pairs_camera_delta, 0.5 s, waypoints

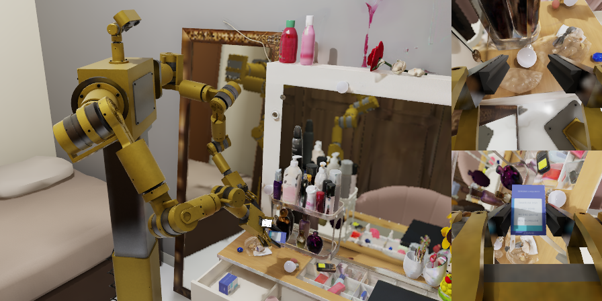R 202 343 1567, 60 52 60, -18 82 -54, 46. L 136 298 1842, 54 82 -20, -66 26 -71, 58. Camera 1104, 0 -94 -34

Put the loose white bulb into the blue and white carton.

R: position x=-100 y=+1 z=+85 rotation rx=+41.6 ry=+16.6 rz=+41.6 grip=-4 | L: position x=+0 y=+0 z=+0 rotation rx=+0.1 ry=+0.0 rz=-0.1 grip=+1
